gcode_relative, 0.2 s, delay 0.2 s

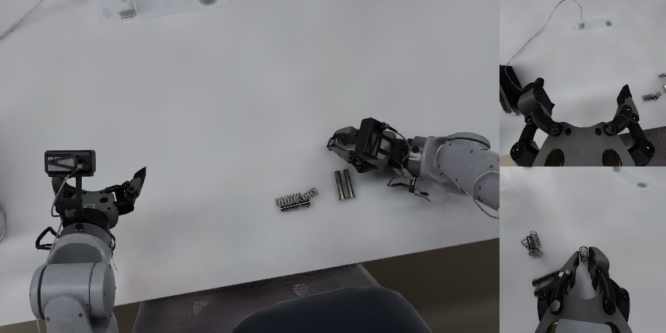R 478 -180 41, 41 84 -37, 90 -44 0, 16. L 456 236 228, 80 -13 -58, -15 -99 2, 121. Camera 185 42 1272, 22 -4 -97, -18 -98 0

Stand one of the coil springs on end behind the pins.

T1 G91 G1 X0.2 Y0.0 Z0.3 A0.0 B0.0 C0.0 S28.3
